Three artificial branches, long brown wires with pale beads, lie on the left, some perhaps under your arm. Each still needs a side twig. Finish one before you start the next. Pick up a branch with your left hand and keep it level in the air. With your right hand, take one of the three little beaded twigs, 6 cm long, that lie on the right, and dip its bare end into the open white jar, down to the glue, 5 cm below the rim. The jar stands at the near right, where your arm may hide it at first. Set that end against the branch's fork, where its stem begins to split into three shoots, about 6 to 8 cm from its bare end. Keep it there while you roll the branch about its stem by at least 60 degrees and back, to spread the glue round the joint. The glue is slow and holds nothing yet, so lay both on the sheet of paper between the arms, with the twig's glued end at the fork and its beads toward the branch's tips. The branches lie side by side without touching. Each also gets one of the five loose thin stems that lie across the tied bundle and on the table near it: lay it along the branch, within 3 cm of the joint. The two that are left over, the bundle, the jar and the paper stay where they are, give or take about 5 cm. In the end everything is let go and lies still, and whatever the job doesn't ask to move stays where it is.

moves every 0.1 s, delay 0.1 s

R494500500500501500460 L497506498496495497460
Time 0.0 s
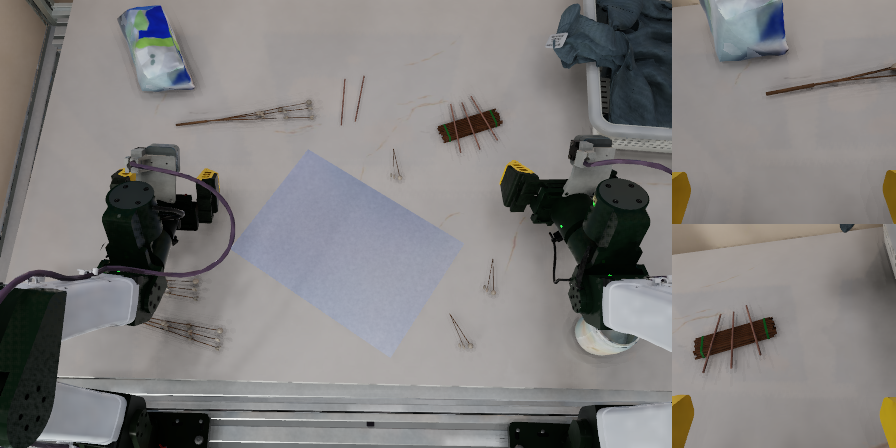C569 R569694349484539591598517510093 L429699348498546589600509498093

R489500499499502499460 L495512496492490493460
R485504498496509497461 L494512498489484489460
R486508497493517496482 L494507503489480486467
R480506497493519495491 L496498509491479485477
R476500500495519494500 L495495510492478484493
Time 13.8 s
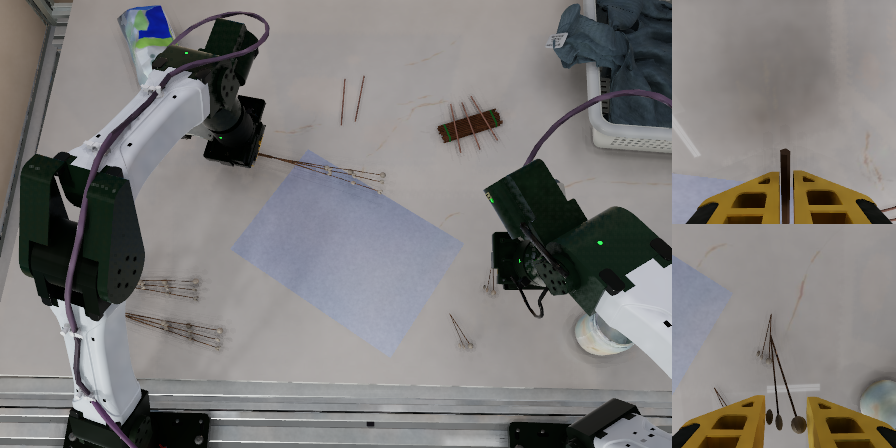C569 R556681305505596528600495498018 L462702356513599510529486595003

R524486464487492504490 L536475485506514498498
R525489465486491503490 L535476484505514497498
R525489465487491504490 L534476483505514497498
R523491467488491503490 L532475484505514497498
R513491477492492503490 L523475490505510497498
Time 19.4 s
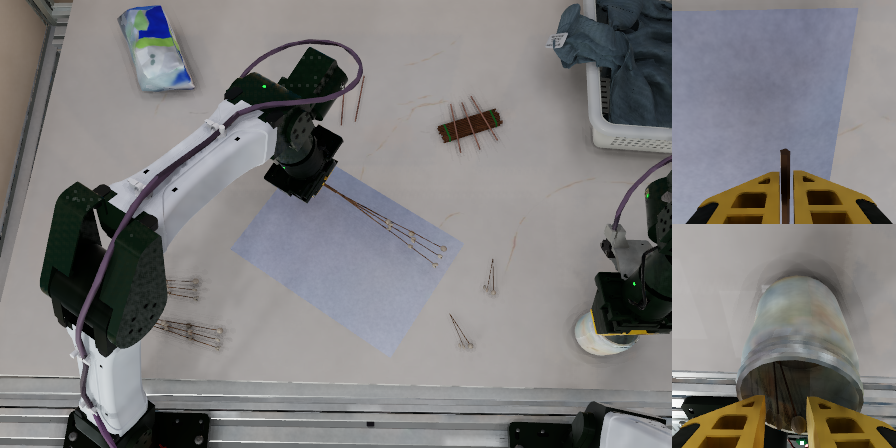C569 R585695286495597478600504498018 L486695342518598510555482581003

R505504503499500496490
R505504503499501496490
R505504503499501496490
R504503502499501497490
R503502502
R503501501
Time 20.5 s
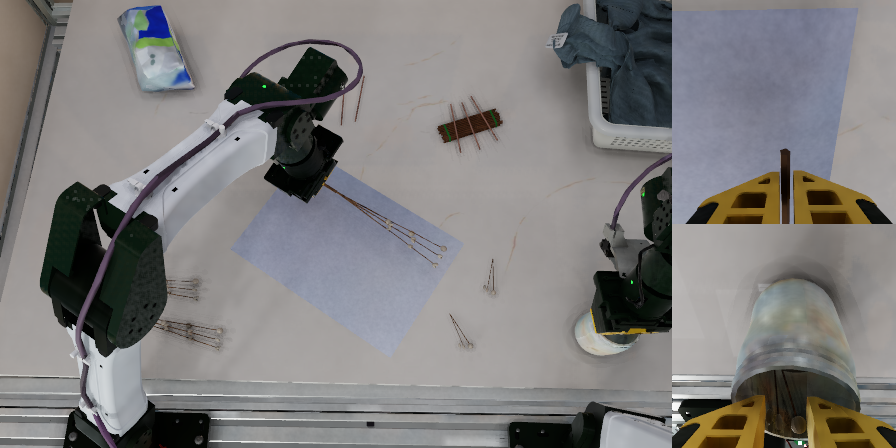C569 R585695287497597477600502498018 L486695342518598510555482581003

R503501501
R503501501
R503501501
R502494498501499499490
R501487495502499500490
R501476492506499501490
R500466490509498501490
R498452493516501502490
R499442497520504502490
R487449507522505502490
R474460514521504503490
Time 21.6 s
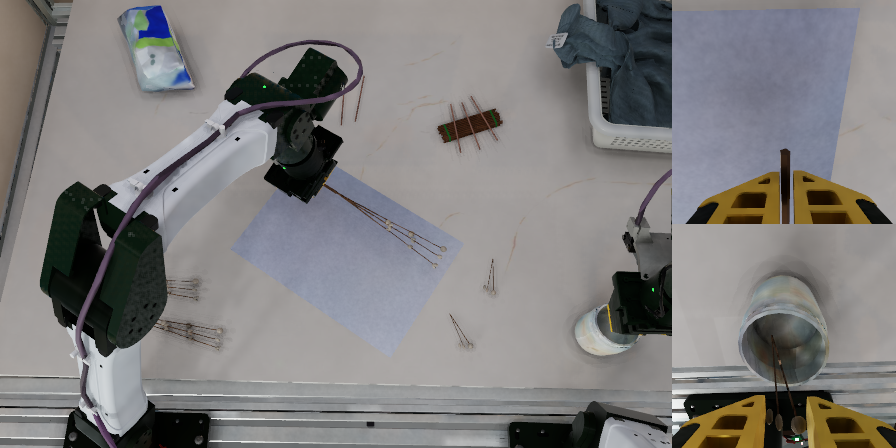C569 R587681288502600498600498494018 L486696342518598509556482581003

R469474515517504504490
R464482518515504505490
R462484524517503506490
R460485528518502505490
R459485529518501506490
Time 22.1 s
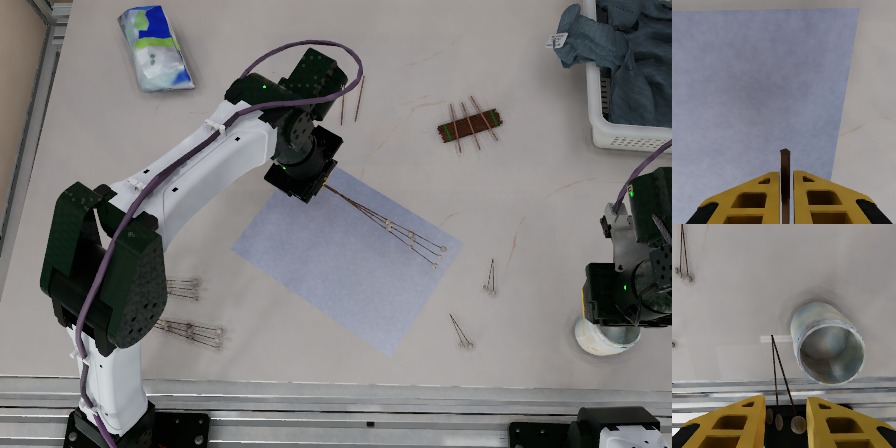C569 R575678292502600509600499497018 L486696342518598509555482581003

R458486529518501506490
R457487530517500506490
R469488526514501505490
R468487526514501505490
R464486526515499505490
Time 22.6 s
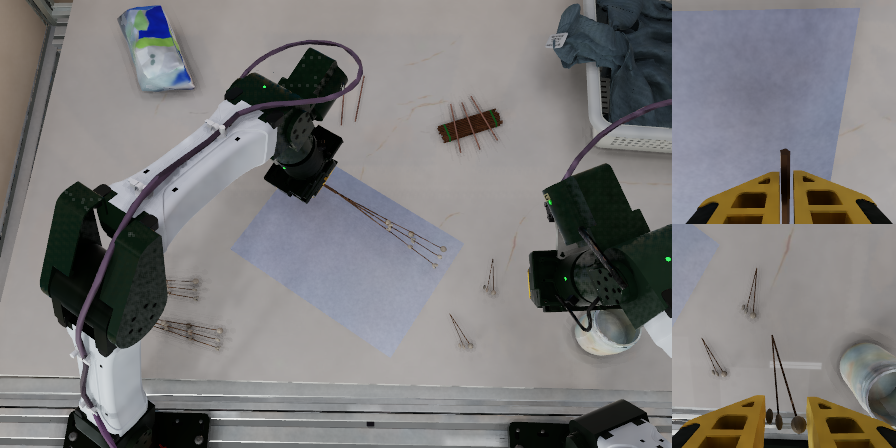C569 R560678299499598522600500502018 L486696342518598509555482581003

R455485527515496506490
R466484525513498506490
R465482527514499507490
R461481527515498507490
R452482528516495507490
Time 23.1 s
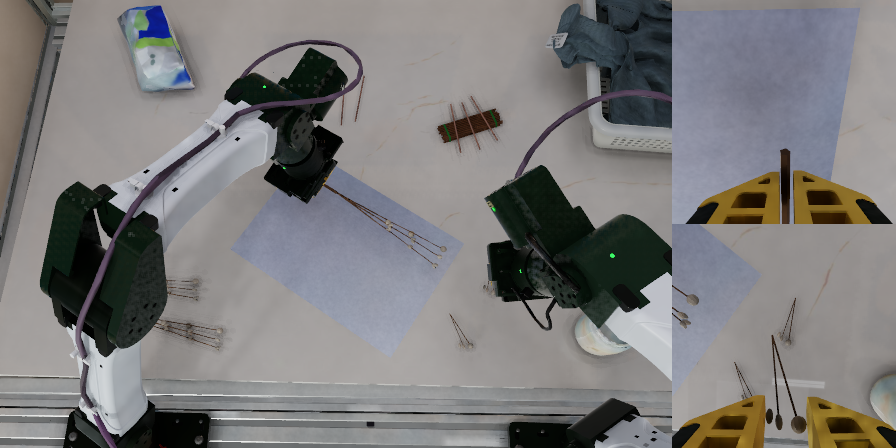C569 R547679305497595530600500509018 L486696342518598509555482581003

R464482524513497507490
R463481525514498508490
R460480526514497508490
R451480527515495508490
R448480530515495508490
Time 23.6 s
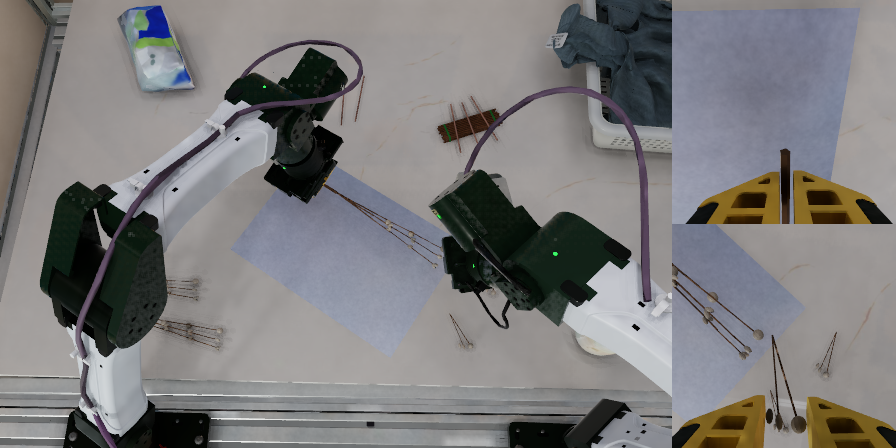C569 R536680309495593537599499515018 L486696342518598509555482581003

R448478531516496509490
R447476532517496510490
R458476527515497509490
R458478527516498510490
R455479528518498511490
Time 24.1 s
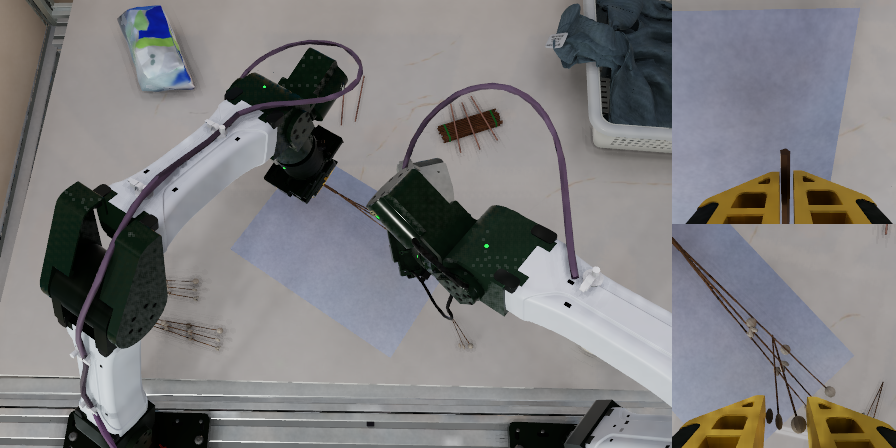C569 R520680317490588547597499522018 L486696342518598509555482581003

R448481530520497512490
R455479527517497512490
R460484525517498512490
R465488522517498511490
R467494519517497510490
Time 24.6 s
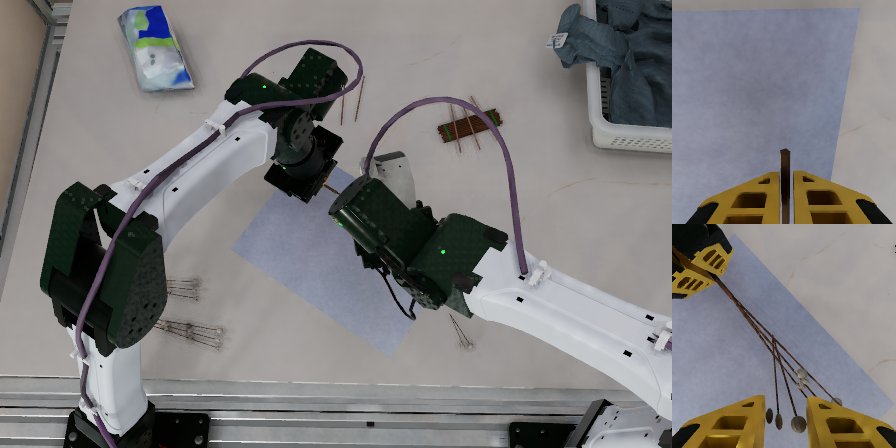C569 R507681324483579560597501525018 L486696342518598509555482581003

R476497514513498507490
R485498510509498505490
R489495508507498504490
R492498505505497502490
R493500503504497501490
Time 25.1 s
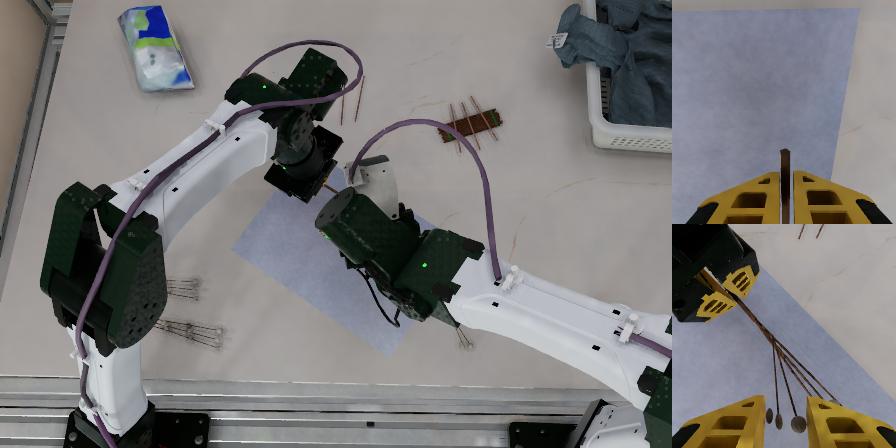C569 R503685325481574564597502526018 L486696342518598509555482581003

R493500502504497501490
R494500502504497501490
R494499502504497501490
R494500503503497500490
R493497504503497501490
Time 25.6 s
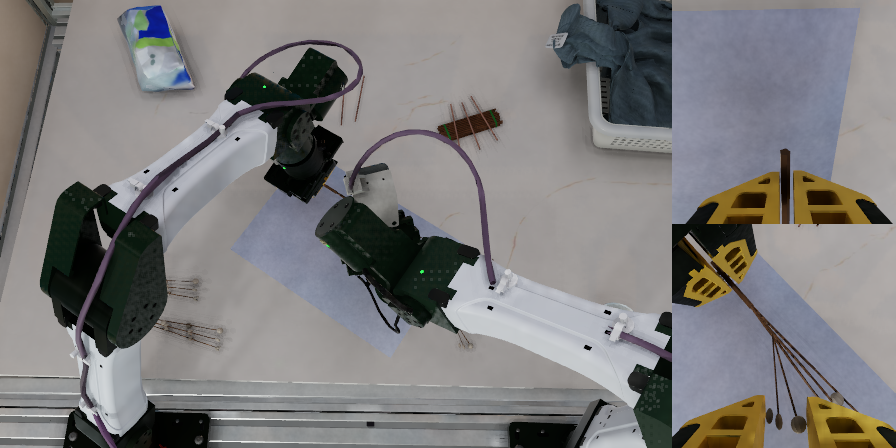C569 R504688324482575564596500526018 L486696342518598509555482581003

R493495504504497501490
R493493504504497502490
R493492504504497502490
R493491505504497502490
R493491505504497502490
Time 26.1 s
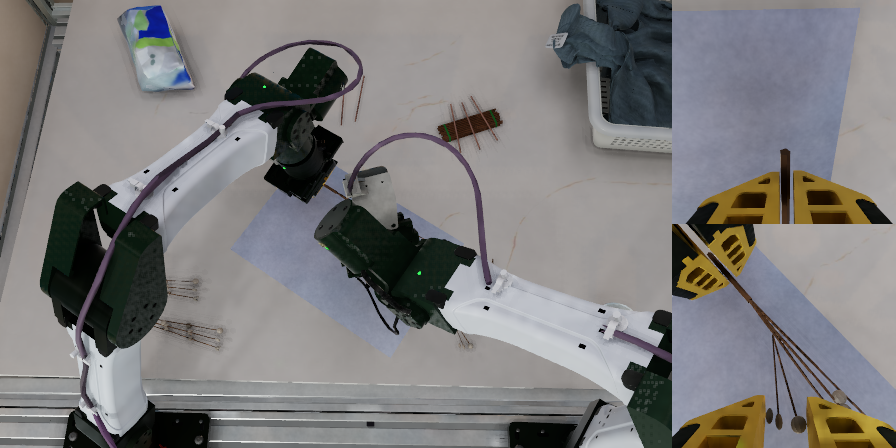C569 R503690324483575564596500527018 L486696342518598509555482581003

R494492504503497502490
R495493503502498502490
R497495502
R498496501
R499497501
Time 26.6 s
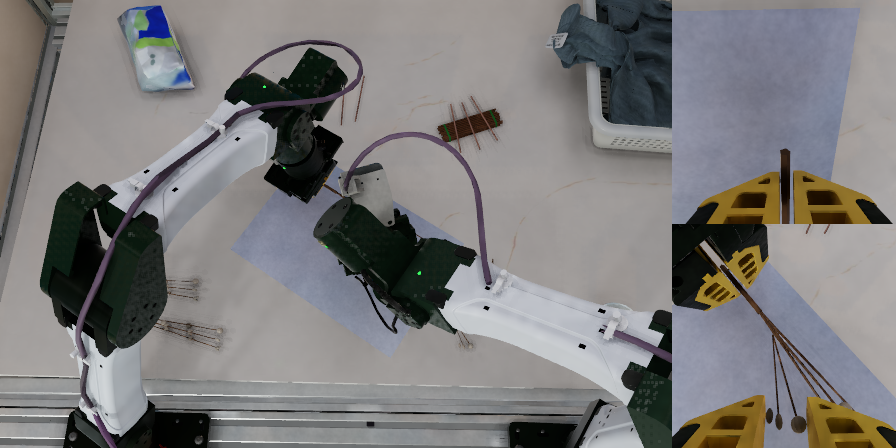C569 R502688325480573565596500529018 L486696342518598509555482581003

R499497500
R500497500
R500497500
R500497500
R500497500
R500497500
R499498500
R499498500
R499498500
R498500503
R496503507499498500490
R495505508
R493506509500497501490
